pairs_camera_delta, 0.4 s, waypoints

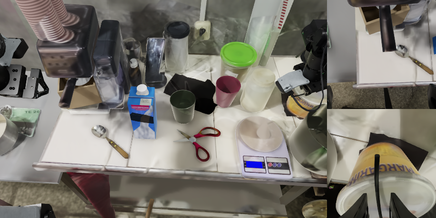R 471 -63 762, 27 47 84, -25 -81 53, 24. L -341 -51 567, 8 15 99, 99 6 -9, 98. Camera 721, -4 -61 -79

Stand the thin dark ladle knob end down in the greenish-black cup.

R: position x=+1 y=+9 z=+10 rotation rx=+0.0 ry=-0.1 rz=+0.0 grip=-1 | L: position x=+0 y=+0 z=+0
